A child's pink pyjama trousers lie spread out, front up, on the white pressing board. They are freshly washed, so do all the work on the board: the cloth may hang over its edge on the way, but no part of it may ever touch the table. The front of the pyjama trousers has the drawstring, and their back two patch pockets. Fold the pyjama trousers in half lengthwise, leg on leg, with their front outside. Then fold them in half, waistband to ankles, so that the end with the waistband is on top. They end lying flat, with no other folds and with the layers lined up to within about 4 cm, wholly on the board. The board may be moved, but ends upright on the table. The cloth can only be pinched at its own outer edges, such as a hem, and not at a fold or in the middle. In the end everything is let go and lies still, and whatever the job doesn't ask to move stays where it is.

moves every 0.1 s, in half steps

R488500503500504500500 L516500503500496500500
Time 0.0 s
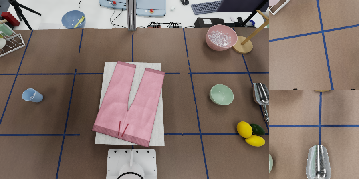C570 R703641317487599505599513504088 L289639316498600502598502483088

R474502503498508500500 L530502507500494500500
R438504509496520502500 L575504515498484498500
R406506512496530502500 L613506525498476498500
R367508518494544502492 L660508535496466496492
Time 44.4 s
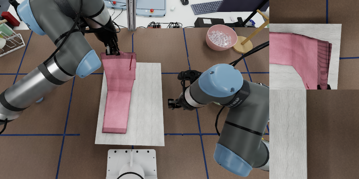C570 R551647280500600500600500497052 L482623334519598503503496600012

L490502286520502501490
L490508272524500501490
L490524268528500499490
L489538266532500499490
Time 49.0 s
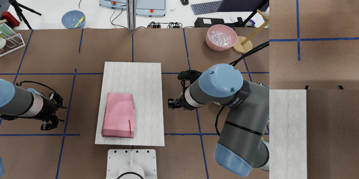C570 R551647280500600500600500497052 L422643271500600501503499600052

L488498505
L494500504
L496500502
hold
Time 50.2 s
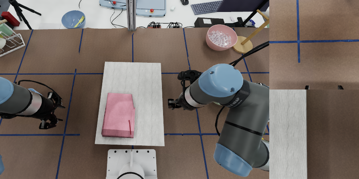C570 R551647280500600500600500497052 L421643272500600500503500600052

hold
hold
hold
hold
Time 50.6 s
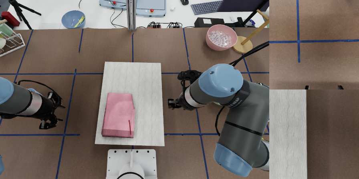C570 R551647280500600500600500497052 L421643272500600500503500600052

done
